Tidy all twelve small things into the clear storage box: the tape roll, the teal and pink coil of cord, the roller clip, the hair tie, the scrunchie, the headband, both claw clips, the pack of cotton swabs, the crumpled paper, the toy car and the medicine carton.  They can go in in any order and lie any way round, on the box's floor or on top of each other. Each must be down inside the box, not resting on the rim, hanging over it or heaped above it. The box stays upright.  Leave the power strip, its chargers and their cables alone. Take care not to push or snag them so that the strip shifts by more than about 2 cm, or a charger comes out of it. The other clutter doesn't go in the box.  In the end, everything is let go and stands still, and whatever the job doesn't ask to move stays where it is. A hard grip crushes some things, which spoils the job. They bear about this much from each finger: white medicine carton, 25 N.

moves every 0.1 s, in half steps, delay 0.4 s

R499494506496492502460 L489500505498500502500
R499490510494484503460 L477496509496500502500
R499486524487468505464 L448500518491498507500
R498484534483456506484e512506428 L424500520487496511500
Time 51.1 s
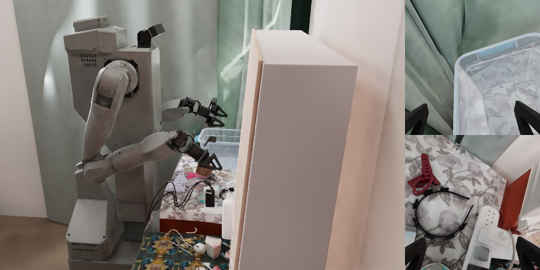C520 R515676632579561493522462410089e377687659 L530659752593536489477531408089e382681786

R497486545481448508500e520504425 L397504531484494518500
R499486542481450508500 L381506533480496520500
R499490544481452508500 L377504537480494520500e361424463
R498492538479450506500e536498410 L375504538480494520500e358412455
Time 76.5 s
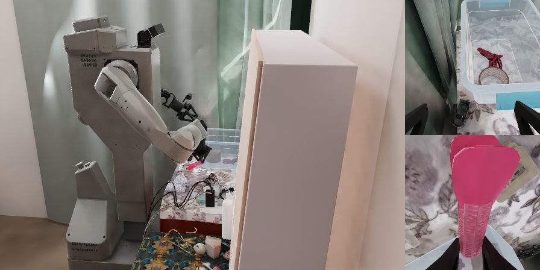C520 R496702708504594533427480566022e470636584 L489661766583553484481501402089e338658766

R500482500
R500464500
R502432500500502500490
R508404503500504496490
R515386504493518495490
R515380506487532495490
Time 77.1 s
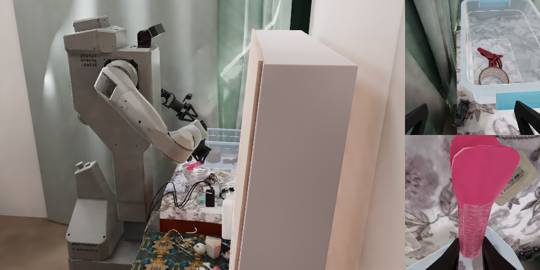C520 R495701707503595532428480566022e471635584 L489661766583553484481501402089e338658766

R532376519485540494490
R544372535487540493490
R567406547487536493490
R584440551487534493490e570460587
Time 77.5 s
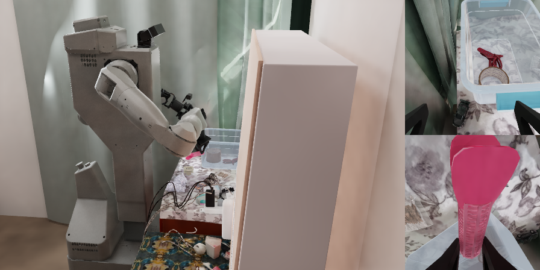C520 R496685705506596526436483575022e475627584 L489661766583553484481501402089e338658766

R594490552485534494490
R584518555486534498490
R580546552486536498490
R576562550486538498490e536506595
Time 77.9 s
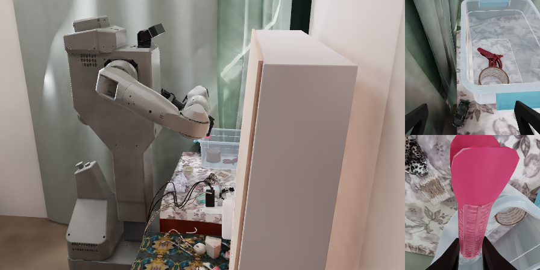C520 R506664710515598513459494591022e488616595 L489661766583553484481501402089e338658766

R565582545484538498490e528516595
R561590542483538496490
R546600535485538494490
R525620525486536498490
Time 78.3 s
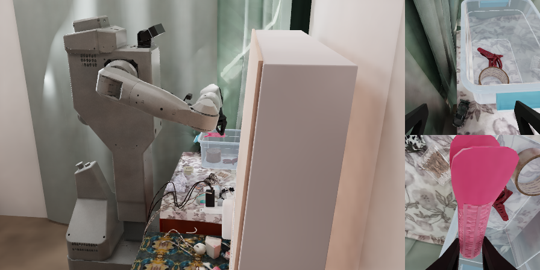C520 R524669718519598498485505599022e497616612 L489661766583553484481501402089e338658766

R503614514492520501490
R495594513
R493560511e477554515
R502538504e479546508
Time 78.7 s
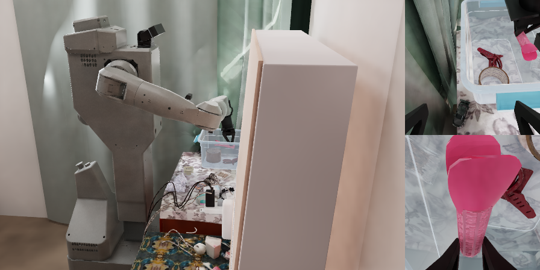C520 R536688723519597482513516598022e500622628 L489661766583553484481501402089e338658766

R500522504
R494518501
R500504504500500500517
R502498504500500500517e496508502
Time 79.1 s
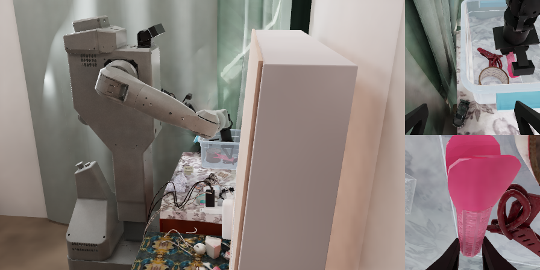C520 R535704725518596479518518597022e497631634 L489661766583553484481501402089e338658766

R502498504500500500516e496508502
R500498504
hold
hold
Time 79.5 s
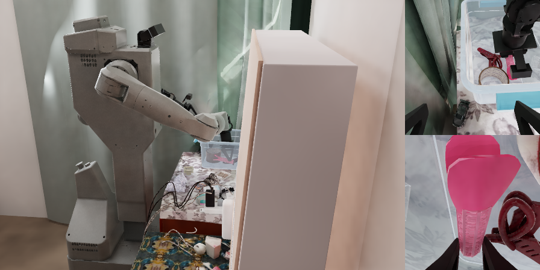C520 R535707725517596478519519596029e496635635 L489661766583553484481501402089e338658766

hold
hold
hold
hold
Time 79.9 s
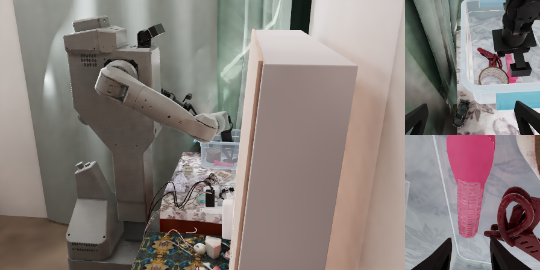C520 R535707725517596478519518596038e495635635 L489661766583553484481501402089e338658766

hold
R502480500
R500458500
R500414498504484500500
R500376496508470499500
R499358474508466499500
R495360458506468499500
R482382442506468501540
R475396436506470501540e500412405
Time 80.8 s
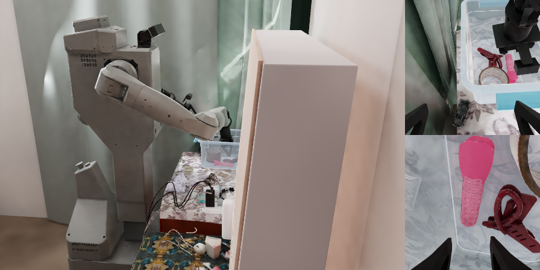C520 R533697726517597481511517598038e497632632 L489661766583553484481501402089e338658766

R470428425506474499534e489418401
R465444419504476500515e479430400
R466472413504478500506
R465504415504480502500
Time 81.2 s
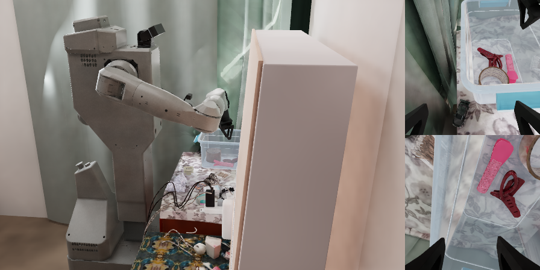C520 R531672720520598491487512598061e499618618 L489661766583553484481501402089e338658766

R466550423504478502500
R466576429504476504500
R472604445505472506500
R481620456507470505500e426588452
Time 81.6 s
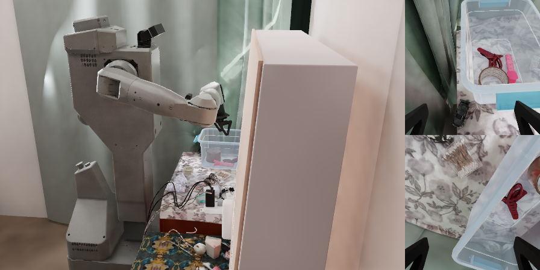C520 R524663706521598498470509595084e494608600 L489661766583553484481501402089e338658766

R489626475507470505500e437594473
R495638487507468505500e444588488
R493620493505474506500e464562498
R491588493501484506500
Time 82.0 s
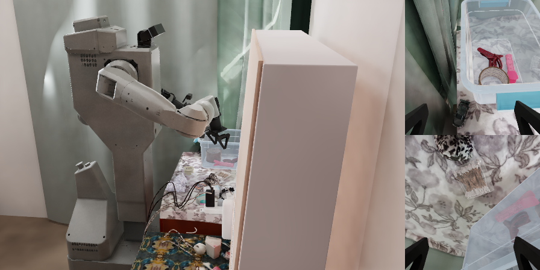C520 R519680693520598506451505587084e482617586 L489661766583553484481501402089e338658766

R496534502500492502500
R508500503
R506494501
R502496502
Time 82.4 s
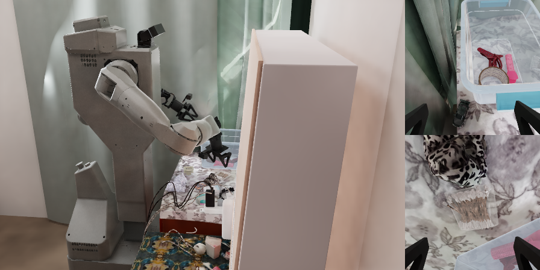C520 R519700692516598512437501578084e475628584 L489661766583553484481501402089e338658766

R502496502
R502496502
hold
hold
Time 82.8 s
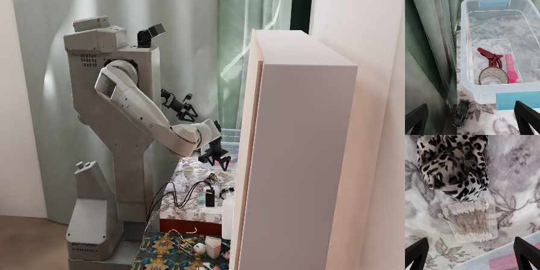C520 R519703692515598513435500576084e474630584 L489661766583553484481501402089e338658766

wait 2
R498516498
R498532496502498500500
R498550500
R500566500
R498554502e504516516
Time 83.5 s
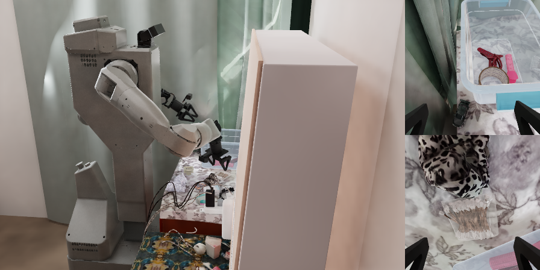C520 R519702692516598513435501576084e474630584 L489661766583553484481501402089e338658766

R497536506e505508511
R498514502500500502460
R504500502500500500460
R502500500500500500460
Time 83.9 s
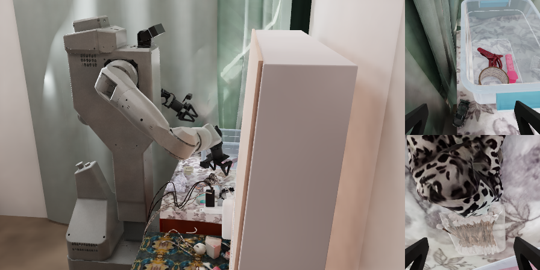C520 R520713691516598513435500576084e473633585 L489661766583553484481501402089e338658766

R502500500500500500460
R502500500500500500460
R500500500500500500460
R500500500500500500460
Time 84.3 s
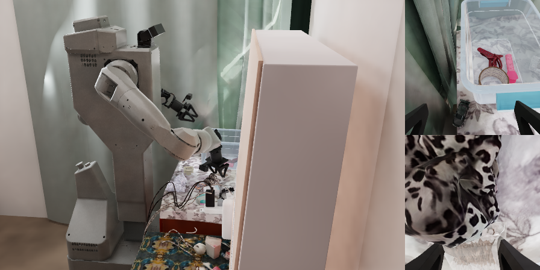C520 R519714692515598513434500575051e474634586 L489661766583553484481501402089e338658766

R500484500
R500466500
R504448498
R504440498
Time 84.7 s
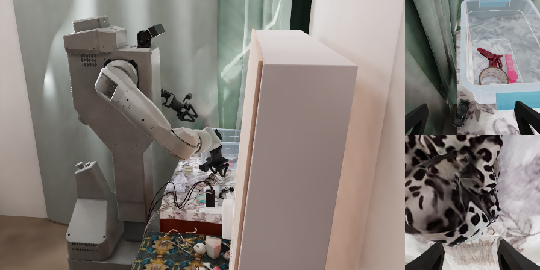C520 R519714692515598513434500575051e474633587 L489661766583553484481501402089e338658766

R503462494
R503488492
R499502494
R497504494
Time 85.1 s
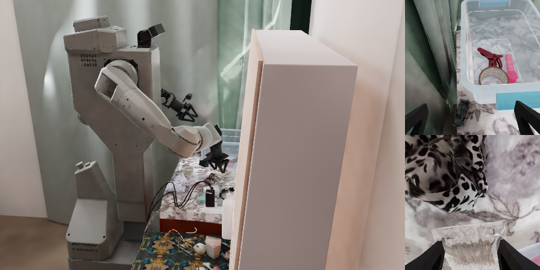C520 R519706694515598514434499575051e475631586 L489661766583553484481501402089e338658766

R497504494
R497504494
R497504494
R500502496
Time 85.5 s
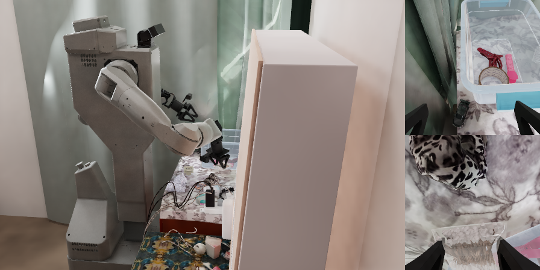C520 R520703694516598515434500575051e476629585 L489661766583553484481501402089e338658766

hold
hold
hold
R500482500
R500464500
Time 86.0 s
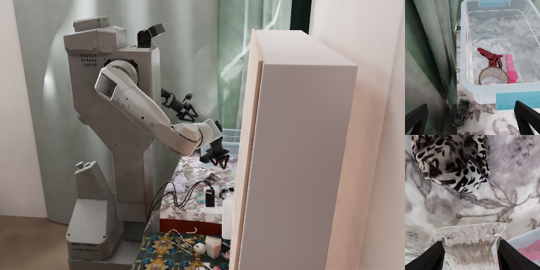C520 R520703693516598514434500575051e475629585 L489661766583553484481501402089e338658766

R500428500500504500490
R508394503500508498490
R516368518502520496490
R519362530502532496490
R522380558502532498490
R525398586502528498490
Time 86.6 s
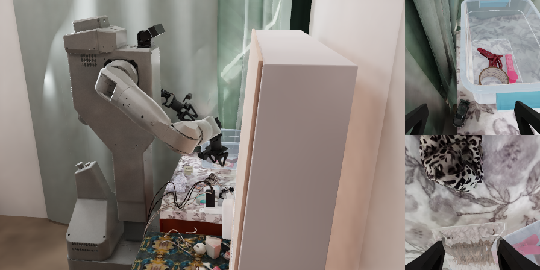C520 R518696693514598512436499577051e477625584 L489661766583553484481501402089e338658766

R521432602502524498490
R523462600502524498490e557504596
R522492594502524498490e545518596
R518514595502522502490
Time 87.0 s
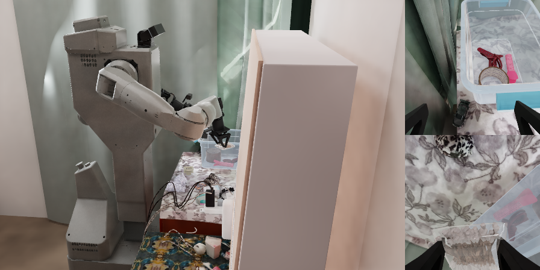C520 R523670700518598508457500590050e486614590 L489661766583553484481501402089e338658766

R516534595500522502490
R518546595500526500490
R514574589500528500490
R513596585500532502490
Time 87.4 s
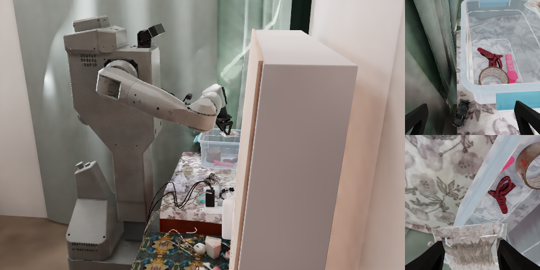C520 R529666717521598506474500597050e496615608 L489661766583553484481501402089e338658766

R507616568500534502490
R504624552500534502490
R497610530502524502490
R494590519502516502490e467570532
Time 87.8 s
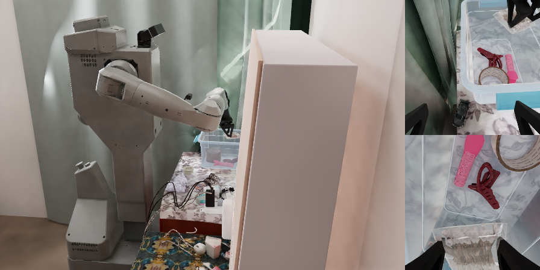C520 R533676731522598501492500600050e499621623 L489661766583553484481501402089e338658766

R497562506500508500490e471556515
R496542504
R496526502
R502510504
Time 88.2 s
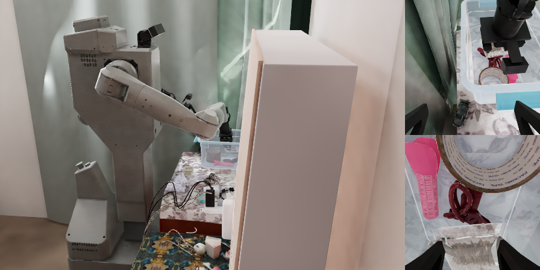C520 R534698739521598498511500599050e497633636 L489661766583553484481501402089e338658766

R503500508502500500528e492514505
R501498508502500500528e492514505
R499500506502500500525
R494504503500500500506
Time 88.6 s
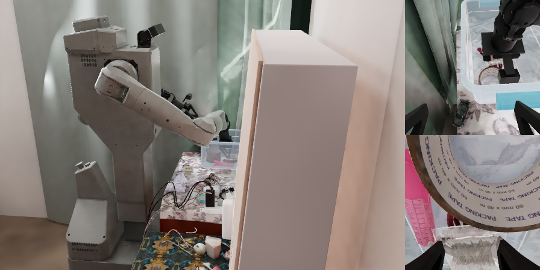C520 R534707738520598496515501599050e493640637 L489661766583553484481501402089e338658766

R496500502
R500500504
R500500502
hold
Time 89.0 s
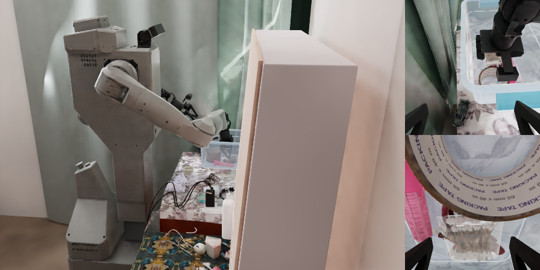C520 R535706739521598497515500599076e492641637 L489661766583553484481501402089e338658766

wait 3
R500474502
R500450502
R498404500500498502500
R502368498502498502500
R488354485502494504500
R470364467500494504500
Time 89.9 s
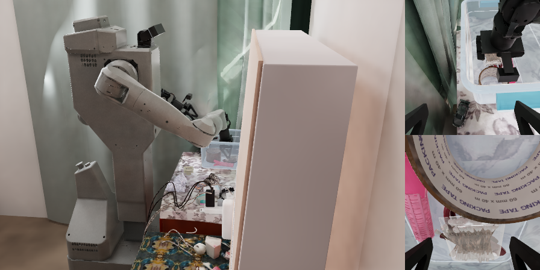C520 R533704739520598496515501599076e493639637 L489661766583553484481501402089e338658766

R444388448501494506500e525420433
R427404439501494506500e522414423
R405424424499492506500e509424413
R403432418500492504500
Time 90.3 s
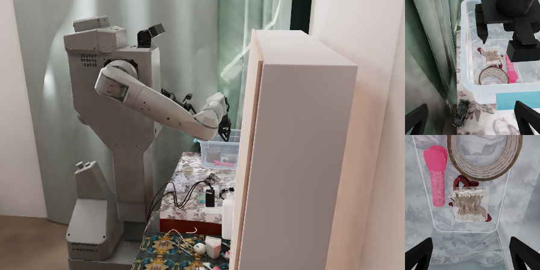C520 R530680739517598498512500599076e497632634 L489661766583553484481501402089e338658766

R396474415501494506500
R386508414499494510500e474474410
R388548418499494510500e471482415
R405562426501494506500
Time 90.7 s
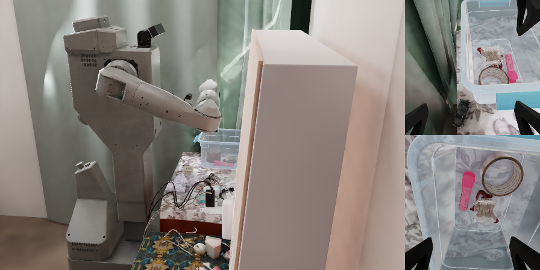C520 R513663729513599499506500600076e499620621 L489661766583553484481501402089e338658766

R432580445503496506500
R439606454499496510500
R458622468499496510500
R474620481501494508500
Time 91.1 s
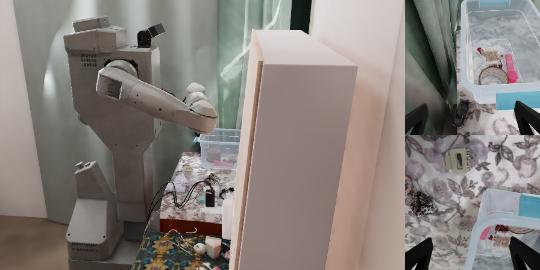C520 R489668712507600500499500600076e494618605 L489661766583553484481501402089e338658766

R491596489501498506500e444582488
R495572492e445584492
R498550498e451570495
R489542495
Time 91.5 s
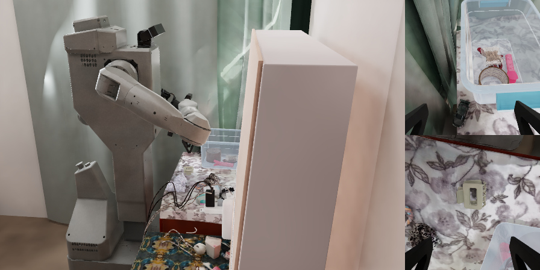C520 R480687706502600500496500600076e486626598 L489661766583553484481501402089e338658766

R493522495
R504502498e492510497
R508496497e494506497
R506498495
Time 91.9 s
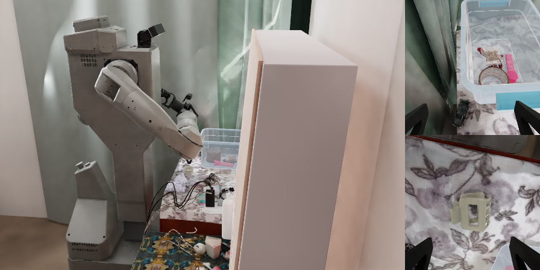C520 R479700706500600501495499600076e479638597 L489661766583553484481501402089e338658766

R499504494
R500502496
hold
hold
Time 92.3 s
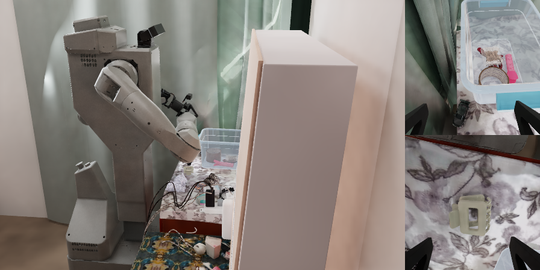C520 R480701706500600501496499600076e477640597 L489661766583553484481501402089e338658766

R498516498
R492534501
R492554501e464546504
R494562501e454558505
R492554501
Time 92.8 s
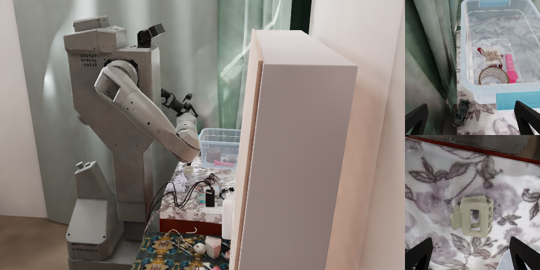C520 R480701705500600501496499600076e476641597 L489661766583553484481501402089e338658766

R490540497
R498514502500502500460e482520502
R506500503500500498460e486516503
R500500502500500500460
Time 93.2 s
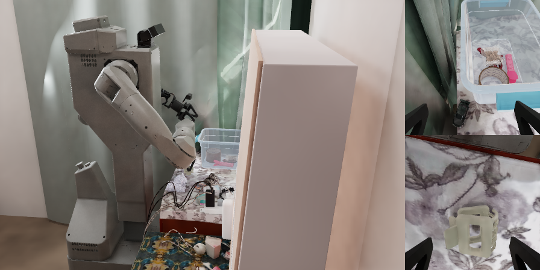C520 R479711705501600501496499600076e472647597 L489661766583553484481501402089e338658766

R492504501500500502460
R496502500500500502460
R498502500500500502460
R498484500
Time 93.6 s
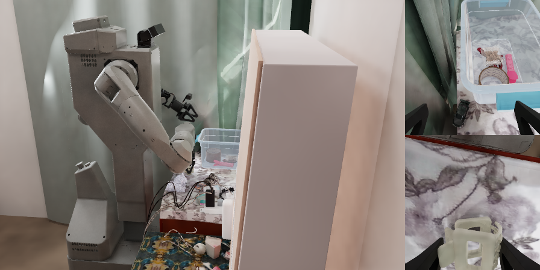C520 R480713706501600501496499600053e468651598 L489661766583553484481501402089e338658766

R498468500
R502452500
R504438502
R508456501
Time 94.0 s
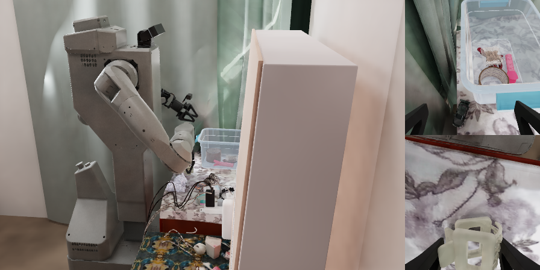C520 R479713706500600501496499600053e468651598 L489661766583553484481501402089e338658766

R506482501
R504498500
hold
hold
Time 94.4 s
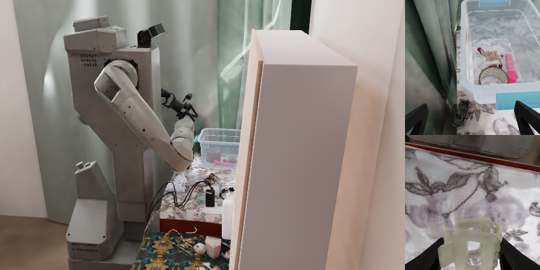C520 R478705705499600500495500600053e469650597 L489661766583553484481501402089e338658766

hold
R502476500
R502454500
R502412502
R508380503
R509374505e565422503
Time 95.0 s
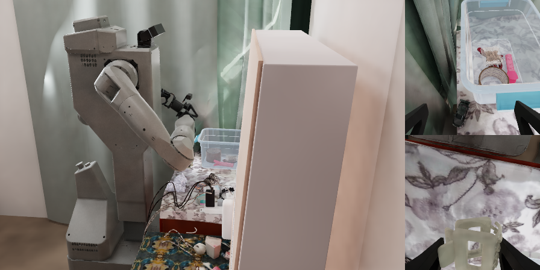C520 R478704705499600500496500600053e471648597 L489661766583553484481501402089e338658766

R507384505e569410505
R523398508500502496490e567408509
R544404515501502494490e562412515
R575424528501502494490
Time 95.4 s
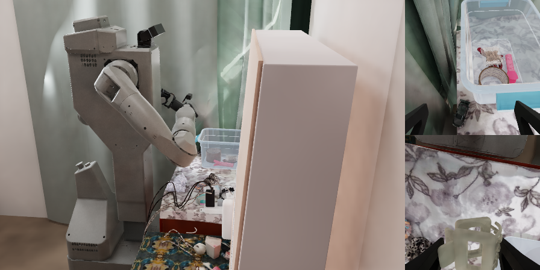C520 R478688705498600500497500600053e475643597 L489661766583553484481501402089e338658766

R594444534500504496490
R619466541500506498490e548436539
R624476545500506500490e551430543
R642484549502506496490
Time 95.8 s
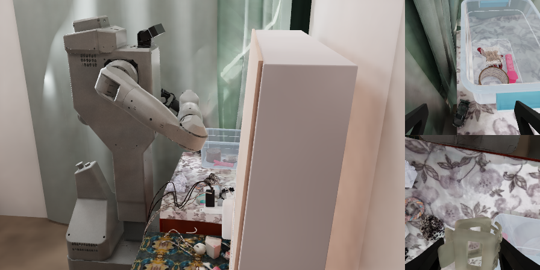C520 R483670706499600500498500600053e486628598 L489661766583553484481501402089e338658766

R652490552501508494490
R634514552500506498490e537464566
R624532551500506500490e536470573
R624538549500506498490
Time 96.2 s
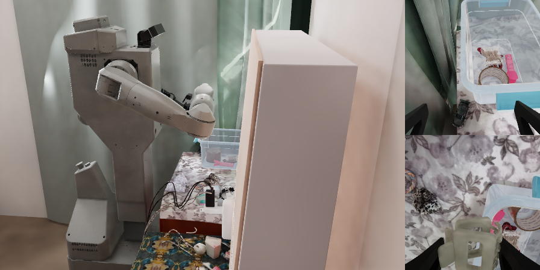C520 R509664713499600499504501600053e495617607 L489661766583553484481501402089e338658766

R624542549502506498490
R605574543500506500490
R587598541500506500490
R554622532500506502490
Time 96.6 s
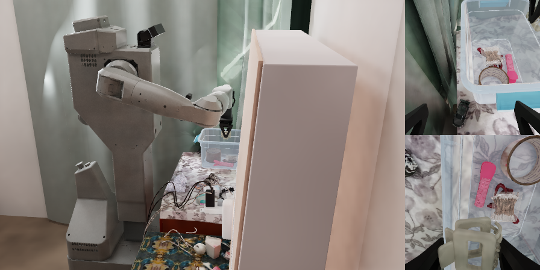C520 R535670721499600500509500600053e501614619 L489661766583553484481501402089e338658766

R531632527500506502490
R510620517e471586547
R497604512e466586536
R489578511e471568525
